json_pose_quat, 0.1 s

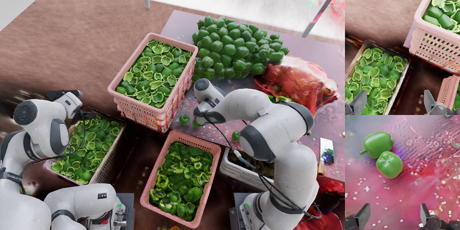R 554 -166 93, 18 -22 -96, -81 -59 -1, 79. L 346 441 390, 45 -2 -89, 2 -100 3, 89. Camera -82 37 1186, 48 1 -88, 0 -100 -1
{"right": {"position": [0.554, -0.166, 0.093], "rotation": [0.058, 0.882, -0.449, 0.129], "gripper": 0.079}, "left": {"position": [0.346, 0.441, 0.390], "rotation": [0.011, 0.973, 0.010, 0.230], "gripper": 0.089}}

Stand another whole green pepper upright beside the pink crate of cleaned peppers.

{"right": {"position": [0.579, -0.186, 0.093], "rotation": [0.124, 0.871, -0.375, 0.291]}}
